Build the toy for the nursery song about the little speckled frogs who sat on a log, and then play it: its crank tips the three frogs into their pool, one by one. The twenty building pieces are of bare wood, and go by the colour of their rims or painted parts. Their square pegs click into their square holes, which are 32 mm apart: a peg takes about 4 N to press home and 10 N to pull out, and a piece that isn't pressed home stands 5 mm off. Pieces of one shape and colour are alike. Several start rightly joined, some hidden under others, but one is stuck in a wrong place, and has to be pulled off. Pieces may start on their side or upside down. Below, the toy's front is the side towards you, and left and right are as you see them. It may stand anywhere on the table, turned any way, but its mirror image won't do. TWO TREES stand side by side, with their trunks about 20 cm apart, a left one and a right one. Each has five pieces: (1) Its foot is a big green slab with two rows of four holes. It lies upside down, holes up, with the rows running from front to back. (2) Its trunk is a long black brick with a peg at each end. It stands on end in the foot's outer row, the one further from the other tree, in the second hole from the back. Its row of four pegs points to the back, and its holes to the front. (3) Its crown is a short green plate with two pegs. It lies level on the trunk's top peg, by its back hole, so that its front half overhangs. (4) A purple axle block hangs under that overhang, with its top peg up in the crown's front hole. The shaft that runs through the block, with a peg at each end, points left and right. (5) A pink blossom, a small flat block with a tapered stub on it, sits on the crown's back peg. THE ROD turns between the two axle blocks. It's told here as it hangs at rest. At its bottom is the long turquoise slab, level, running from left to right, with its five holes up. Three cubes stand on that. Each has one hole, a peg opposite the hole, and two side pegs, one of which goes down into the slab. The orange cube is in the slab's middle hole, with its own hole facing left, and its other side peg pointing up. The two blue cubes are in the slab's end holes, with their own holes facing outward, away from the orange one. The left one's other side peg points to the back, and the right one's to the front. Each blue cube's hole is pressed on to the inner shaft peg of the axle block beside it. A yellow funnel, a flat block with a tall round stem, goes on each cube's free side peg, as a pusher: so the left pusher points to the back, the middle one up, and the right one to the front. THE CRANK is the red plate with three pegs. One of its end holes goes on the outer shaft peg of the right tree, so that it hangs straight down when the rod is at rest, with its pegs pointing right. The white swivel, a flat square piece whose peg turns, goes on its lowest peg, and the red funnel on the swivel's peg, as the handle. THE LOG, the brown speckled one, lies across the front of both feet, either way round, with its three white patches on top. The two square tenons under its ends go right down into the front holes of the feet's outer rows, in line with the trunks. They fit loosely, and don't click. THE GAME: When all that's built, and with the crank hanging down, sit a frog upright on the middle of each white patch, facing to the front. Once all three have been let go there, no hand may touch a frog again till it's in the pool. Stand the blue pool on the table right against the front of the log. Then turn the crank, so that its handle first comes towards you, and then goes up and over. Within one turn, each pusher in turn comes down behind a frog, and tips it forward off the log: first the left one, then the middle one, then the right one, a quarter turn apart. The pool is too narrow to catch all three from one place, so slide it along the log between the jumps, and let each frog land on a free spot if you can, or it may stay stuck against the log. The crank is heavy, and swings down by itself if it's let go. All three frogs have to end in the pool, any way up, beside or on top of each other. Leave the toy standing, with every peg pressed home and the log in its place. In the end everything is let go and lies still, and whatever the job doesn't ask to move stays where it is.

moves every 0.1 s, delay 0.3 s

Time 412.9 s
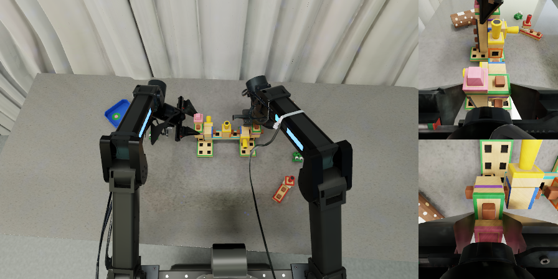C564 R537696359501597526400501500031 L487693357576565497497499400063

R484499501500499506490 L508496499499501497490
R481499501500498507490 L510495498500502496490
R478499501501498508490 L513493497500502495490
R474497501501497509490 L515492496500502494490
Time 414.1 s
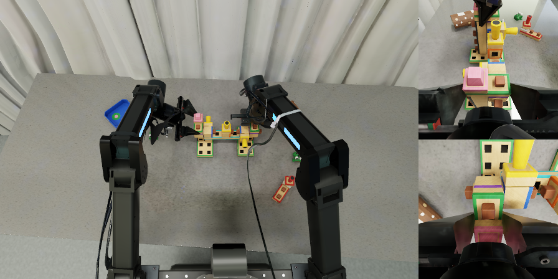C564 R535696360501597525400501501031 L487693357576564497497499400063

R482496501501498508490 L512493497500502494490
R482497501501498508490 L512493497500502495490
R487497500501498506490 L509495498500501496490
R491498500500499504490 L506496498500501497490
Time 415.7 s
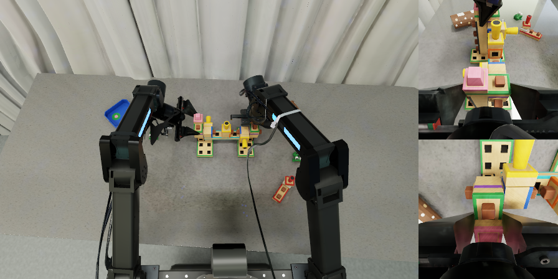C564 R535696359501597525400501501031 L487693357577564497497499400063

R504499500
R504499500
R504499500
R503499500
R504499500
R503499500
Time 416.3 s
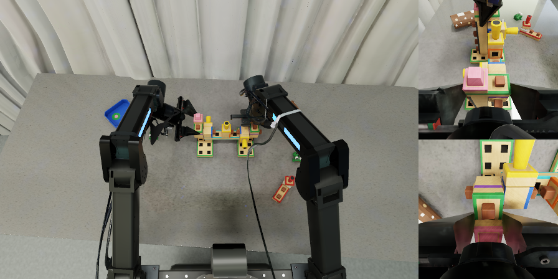C564 R535696359501597524400501500031 L487693357577564497497499400063

R503499500
R503499500
R503500500 L498501500
R503499500
R503499500 L498501500
R503499500 L498501500
R503499500 L498501500
R503500500 L498501500
R503499500 L498501500
R503499500 L498501500
R503499500
R503500500 L498501500
R503499500
R503499500 L498501500
R503499500 L498501500
R503500500 L500501500500500502490
R503501500500500500490 L501501500
R503500501 L502501500
R502500501
R502501501
R502501501
R502501501501500500517
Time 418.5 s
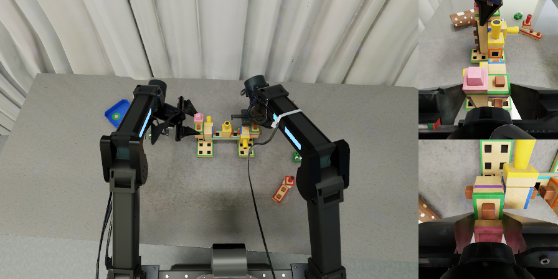C564 R536696359500597524400500500031 L488693357576565497497499400063

R502501501501500500517
R502500501501500499515
R497502500
R495503499
R494503499
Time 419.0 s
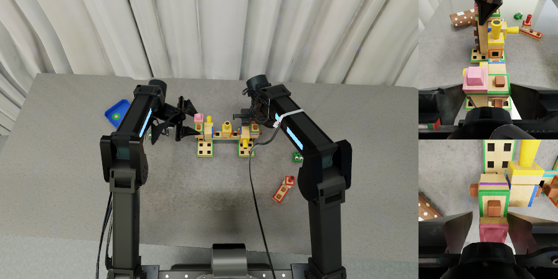C564 R538696359501597525400501501046 L488693357576565497497499400063

R494503499
R494503499
R494503499
R494503499
R495502499
R497502499
R499502499
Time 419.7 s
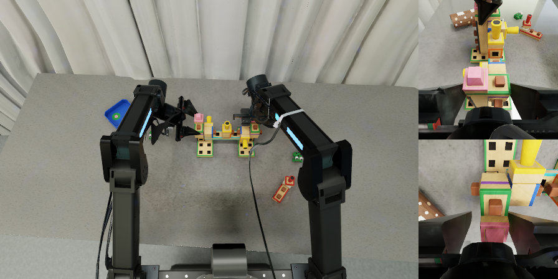C564 R537695359502597526400502500047 L488693357576565497497499400063

R499502500
R499502500
R499502500
R498502500
R498502500
R499501500
R499502499
R499502499
R499501500
R498501500
hold
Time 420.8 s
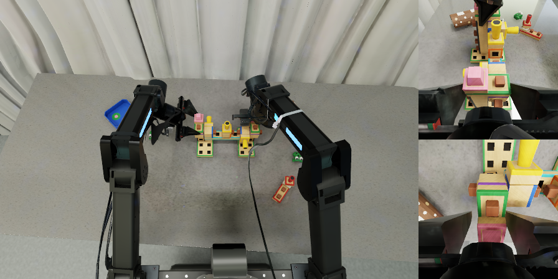C564 R537696359502597526400502500047 L488693357576565497497499400063

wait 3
R499496499 L500500500
R499491497
R499484494
R499477493
R499472493
R500471491
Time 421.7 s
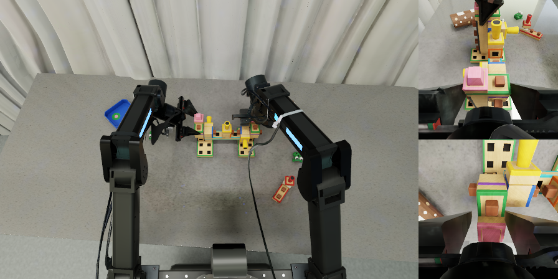C564 R537695359502597525400502500047 L488693357576565497497499400063

R501471487499501501506
R501471484500502501506
R503483477501505500500
R505496470501506499500
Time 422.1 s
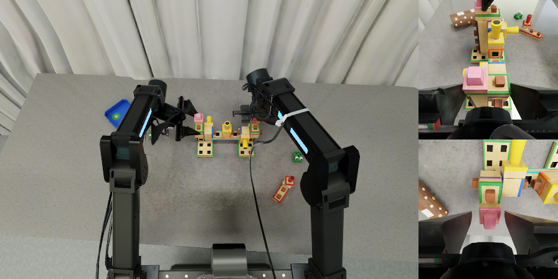C564 R537685356501597526400501500048 L488693357576565497497499400063

R508508468502508499500
R509512469504509499500
R505507482505507499500
R505507483505508499500
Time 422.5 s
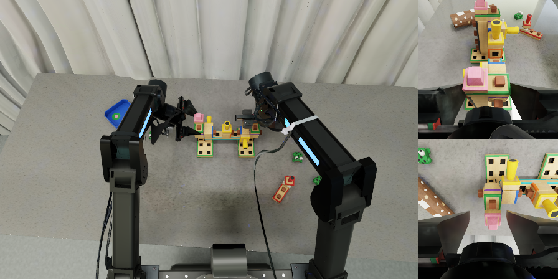C564 R538680346503597525400502504053 L488693357576565497497499400063

R507512477505510499500
R507511478504509499500
R506512479506510499500
R508514476506511499500
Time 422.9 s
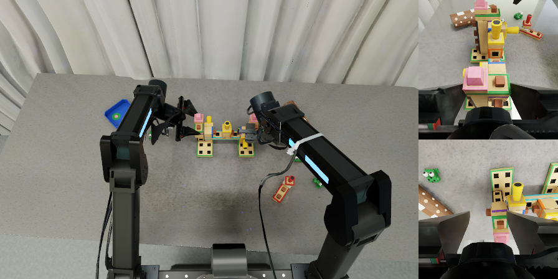C564 R540685336507596528401503514053 L488693357576565497497499400063

R508516473506511499500
R509516474506512499500
R508517474506513498500
R509517473506513498500
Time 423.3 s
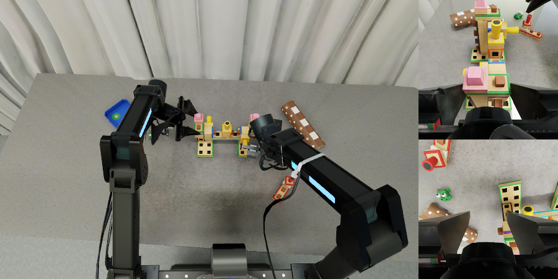C564 R543691326512594531403504525053 L488693357576565497497499400063

R509518473507513498500
R510519474507513498500
R510519474507513499500
R511520475506512499500
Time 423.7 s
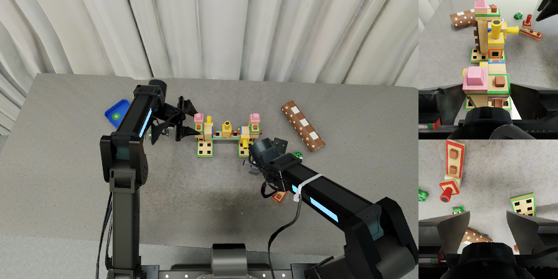C564 R546699314519592534408505538053 L488693357576565497497499400063

R510520477506511499500
R509518481505510499500
R508513487504507499500
R508511491504506499500
